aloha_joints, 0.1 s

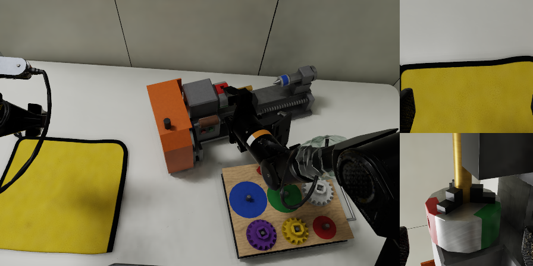R joints 26 114 -41 0 -52 89, 431 -98 121, 86 40 -32, -31 -10 -95, 79. L joints -2 66 -44 0 35 0, 304 299 228, 57 0 -82, -2 -100 -1, 79. Camera 6 -54 708, 51 3 -86, 6 -100 0
[-0.043, 1.154, -0.760, -0.003, 0.615, 0.006, 0.80, 0.460, 1.991, -0.716, -0.003, -0.900, 1.555, 0.79]

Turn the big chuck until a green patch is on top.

[-0.047, 1.156, -0.762, 0.001, 0.608, 0.000, 0.80, 0.463, 1.992, -0.716, 0.002, -0.887, 1.554, 0.80]
